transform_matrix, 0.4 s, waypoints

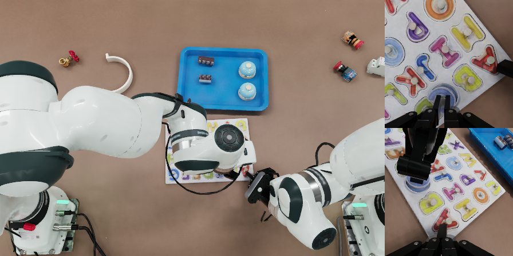R 107 -140 22, 59 35 -73, 77 -53 37, 0. L 121 -36 28, 0 0 -100, -61 -79 -1, 9. Camera -110 23 1043, 35 3 -93, 1 -100 -3
right matrix: 0.251 0.767 0.591 0.107 0.775 -0.525 0.353 -0.140 0.581 0.369 -0.726 0.022; gripper: 0.000
left matrix: 0.792 -0.610 0.004 0.121 -0.610 -0.792 0.004 -0.036 0.001 -0.005 -1.000 0.028; gripper: 0.009

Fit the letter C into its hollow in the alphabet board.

right matrix: 0.258 0.771 0.582 0.103 0.776 -0.524 0.351 -0.144 0.576 0.361 -0.733 0.010
left matrix: 0.793 -0.610 0.002 0.120 -0.610 -0.793 0.002 -0.039 0.001 -0.003 -1.000 0.020; gripper: 0.000
